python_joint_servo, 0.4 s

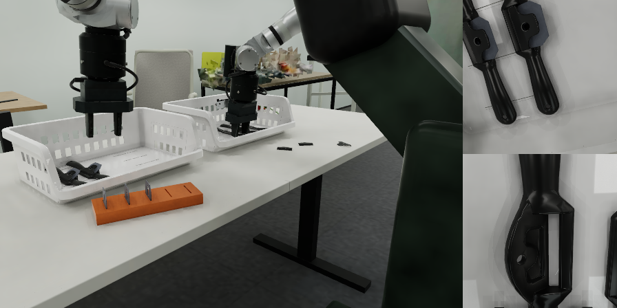R joints -63 -43 75 -63 -63 49 -44, 390 -221 21, 11 0 -99, 0 -100 0, 37. L joints -38 59 -39 -104 49 79 59, 322 286 129, 8 5 -100, -25 -97 -7, 45. Camera -387 640 307, 66 -69 -30, -73 -69 0
right.servo_j([-1.102, -0.756, 1.317, -1.105, -1.096, 0.857, -0.772])
right.gripper.move(0.037)
left.servo_j([-0.659, 1.036, -0.676, -1.823, 0.855, 1.377, 1.034])
left.gripper.move(0.045)

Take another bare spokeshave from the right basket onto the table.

right.servo_j([-1.100, -0.745, 1.317, -1.087, -1.100, 0.851, -0.780])
right.gripper.move(0.038)
left.gripper.move(0.046)
